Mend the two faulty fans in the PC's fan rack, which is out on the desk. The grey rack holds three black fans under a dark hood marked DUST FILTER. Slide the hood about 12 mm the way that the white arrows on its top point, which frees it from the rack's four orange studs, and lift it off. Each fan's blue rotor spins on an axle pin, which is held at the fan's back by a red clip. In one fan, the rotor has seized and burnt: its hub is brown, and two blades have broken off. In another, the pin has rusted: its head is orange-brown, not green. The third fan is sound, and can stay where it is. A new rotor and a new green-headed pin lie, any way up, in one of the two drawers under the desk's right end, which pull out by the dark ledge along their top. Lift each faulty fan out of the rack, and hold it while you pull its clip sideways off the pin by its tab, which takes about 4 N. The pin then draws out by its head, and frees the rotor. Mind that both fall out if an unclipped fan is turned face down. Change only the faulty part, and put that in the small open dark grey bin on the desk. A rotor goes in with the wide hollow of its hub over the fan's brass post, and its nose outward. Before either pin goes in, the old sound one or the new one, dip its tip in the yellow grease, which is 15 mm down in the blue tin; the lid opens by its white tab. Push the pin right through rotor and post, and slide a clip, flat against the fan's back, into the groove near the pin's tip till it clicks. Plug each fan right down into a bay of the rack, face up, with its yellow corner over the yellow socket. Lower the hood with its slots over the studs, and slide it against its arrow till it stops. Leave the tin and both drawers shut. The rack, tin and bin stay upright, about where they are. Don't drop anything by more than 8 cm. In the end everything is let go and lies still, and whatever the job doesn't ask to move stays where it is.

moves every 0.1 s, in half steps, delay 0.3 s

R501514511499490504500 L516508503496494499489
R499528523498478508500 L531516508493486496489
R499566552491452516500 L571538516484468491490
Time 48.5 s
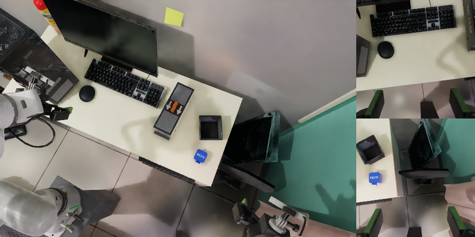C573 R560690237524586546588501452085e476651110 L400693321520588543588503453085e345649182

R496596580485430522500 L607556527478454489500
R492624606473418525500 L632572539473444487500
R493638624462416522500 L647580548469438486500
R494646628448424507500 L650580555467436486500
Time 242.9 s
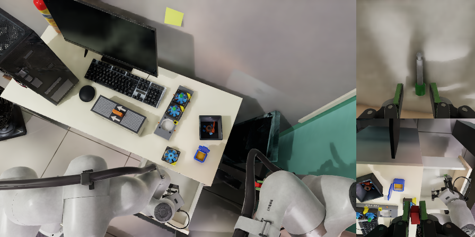C573 R571714252476597508469500405012e505623163 L487829229500600501598500481036e441665245

hold
L499494502
L497492501
L497492501
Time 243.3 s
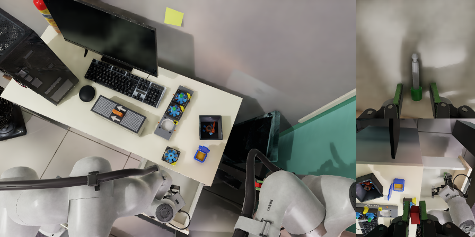C573 R571714252476597508469500405012e505623163 L487831229500600500598500481036e442667244

L497492501
L497492501
L497492501
L497492501
L497492501
L496494501
L494496500
L492498500
L492498500
L492498500
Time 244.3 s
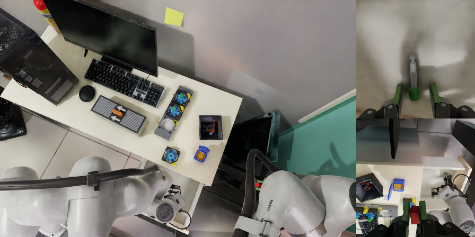C573 R571714252476597508469500405012e505623163 L488831229501600501598500481036e442667244

L496498501
hold
hold
hold
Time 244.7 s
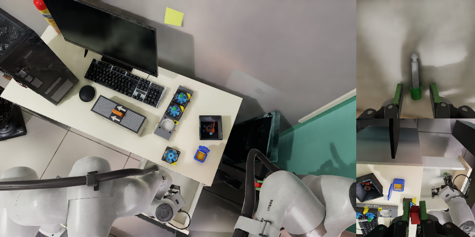C573 R571714252476597508469500405012e505623163 L487831229500600501598500481036e442667244

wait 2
L500500500499500502464
L500500500499500502464
L498500499499500502465
L501500498500502500481
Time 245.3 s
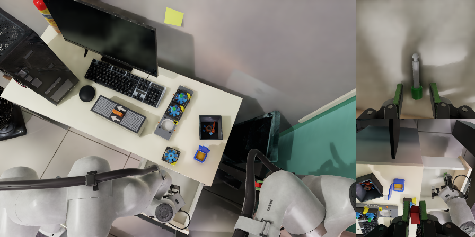C573 R571714252476597508469500405012e505623163 L487830229500600501598500481035e442667245

L501500498500502500485
L501502498500502500485
L501484498500502500485
L501466498
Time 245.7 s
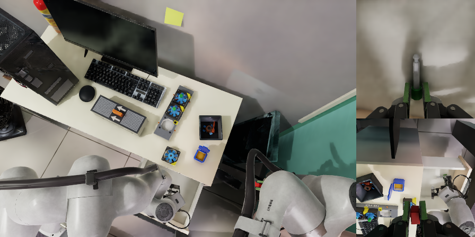C573 R571714252476597508469500405012e505623163 L487830229500600500598500481014e441665246

L500420500
L499380504
L496344507
L491322510
L484316510
L483318507
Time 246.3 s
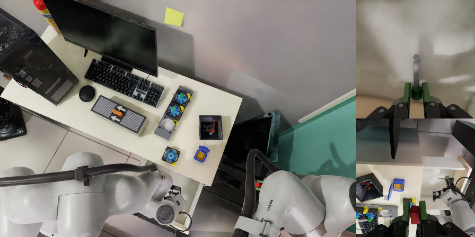C573 R571714252476597508469500405012e505623163 L489818228500600500598500481014e434657248

L486324510500498500490
L492328512
L520366550499482497490
L547402586499470497490
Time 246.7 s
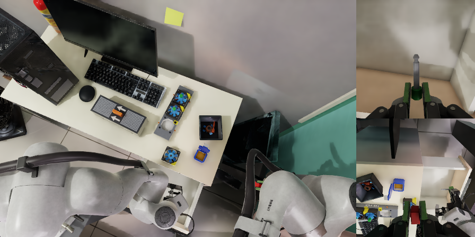C573 R571714252476597508469500405012e505623163 L489791229499600501598501481014e417640249

L573446617497458497490
L595480626492452498490
L611498629490446497490
L622512626490444497490e579554562
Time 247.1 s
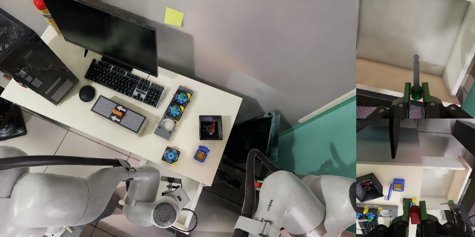C573 R571714252476597508469500405012e505623163 L490773240499600504600501493014e404632247

L621526615490446497490e587564563
L620536606490448499490
L599562573490460499490
L583584544492470500490
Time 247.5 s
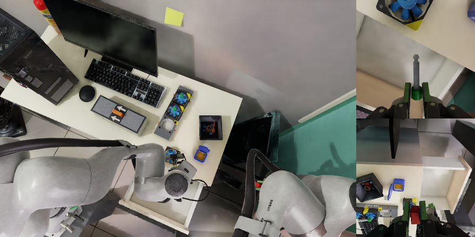C573 R571714252476597508469500405012e505623163 L501770263500600504598500518014e407634253

L562594515492482498490
L550592501494488498490
L545576497497494495490
L541562502499496496490
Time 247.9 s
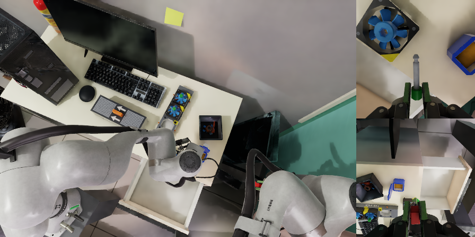C573 R571714252476597508469500405012e505623163 L509777273498600501594502534014e415641259

L538548506502496494490
L537540507502496494490
L537530507502496494490
L536524505502496494490
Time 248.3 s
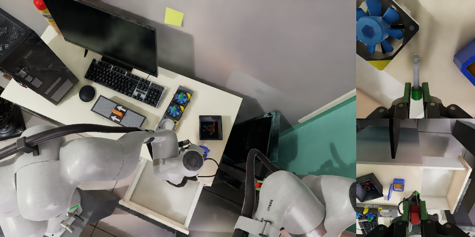C573 R571714252476597508469500405012e505623163 L510785272497600499594503535014e420646262

L536522505502496494490
L536520505502498494490
L536520507502498494490
L536520507502498494490
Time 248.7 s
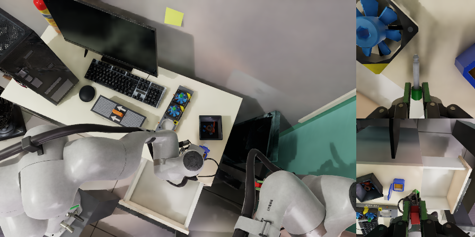C573 R571714252476597508469500405012e505623163 L510787272497600499593503535014e422647262

L530520505502498494490
L520516502
L510510501
L504502501
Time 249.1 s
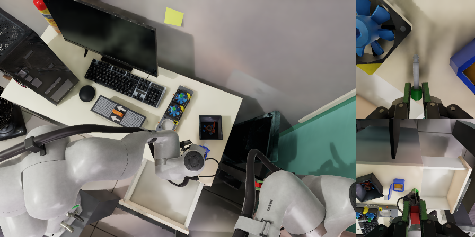C573 R571714252476597508469500405012e505623163 L513788273499600500593501536014e423648262

L499496502
L496496501
L496496501
L496496499
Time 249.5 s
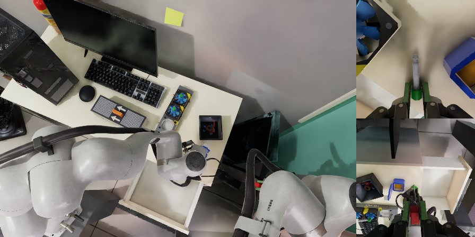C573 R571714252476597508469500405012e505623163 L515790273500600500593500536014e425650262

L496496499
L496496499
L496496499
L496496499
L496496499
L496496499500500500519
L496496499500500500519
L496496499500500500519
L496496499500500500511
L496478499504500501500
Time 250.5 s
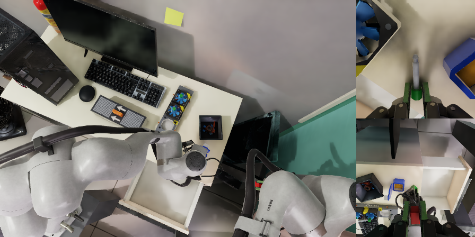C573 R571714252476597508469500405012e505623163 L515790273500600500593500536023e425650262

L496460499507500504500
L494460500531498514500
L489464501555498525500
L492474498573498533500
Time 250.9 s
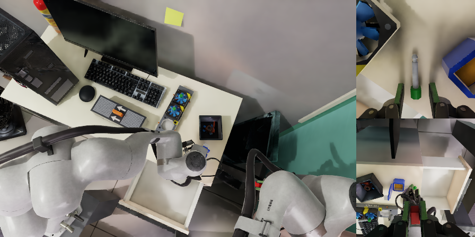C573 R571714252476597508469500405012e505623163 L516788273501600501593499536033e425649260

L504482495581498536500
L511490499586500535500
L517502507586498535500
L519516514578498533500
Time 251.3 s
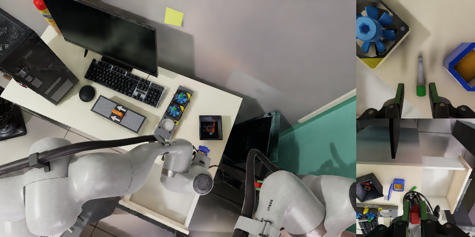C573 R571714252476597508469500405012e505623163 L512783273487594532593500537033e427649250

L522526515570498530500
L522528517553498525500
L521526515540496521500
L517520514523496513500
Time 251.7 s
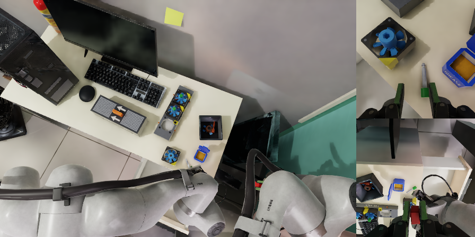C573 R571714252476597508469500405012e505623163 L511780272474569567593499536033e435656236

L513512512512496508500
L507508511506498506500
L504504508505498506500
L501506504503498505500
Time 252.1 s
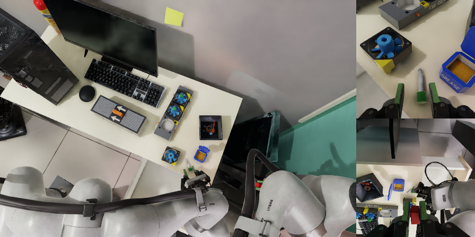C573 R571714252476597508469500405012e505623163 L513782273470556577593499537033e442666230

L499508502502498507500
L500510500502500507500
L503512499
L503510499
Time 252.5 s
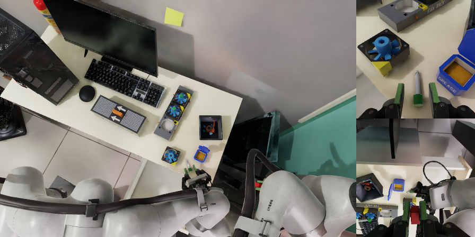C573 R571714252476597508469500405012e505623163 L514782274470556577593498538033e442667230

L503504499
hold
L500496500
L498494499
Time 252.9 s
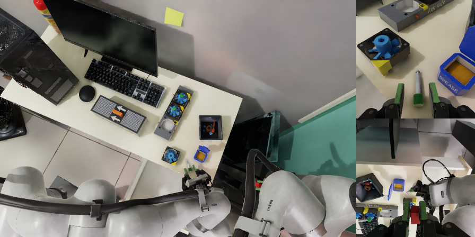C573 R571714252476597508469500405012e505623163 L514783274468554578593500538033e443670229

L496496499
L494498498
L494498498
L494498498
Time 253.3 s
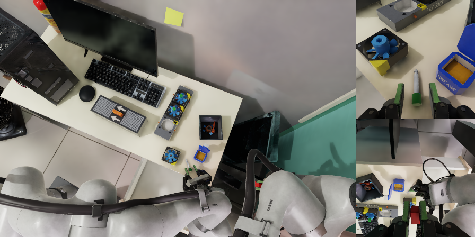C573 R571714252476597508469500405012e505623163 L515783274468554578593501537033e444670229

L494498498
L494498498
L496512501
L497526501
L497534501
L497542501
L499538502
L504530501
L508522500
L511518499498500493500
